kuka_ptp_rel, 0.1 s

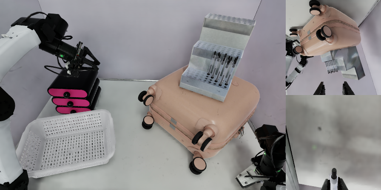R joints -8 61 21 -50 16 -112, 113 -464 27, -3 -26 -96, 97 23 -10, 8. L joints -11 110 120 -73 51 -108, 387 198 341, 15 -82 -56, 97 2 23, 22. Camera -176 8 685, 76 1 -65, 3 -100 2

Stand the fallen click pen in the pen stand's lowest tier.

R: PTP_REL {A1 0.69, A2 -0.11, A3 0.70, A4 -1.05, A5 0.10, A6 0.90}
R: GRIP(0.0)
L: GRIP(23.1)
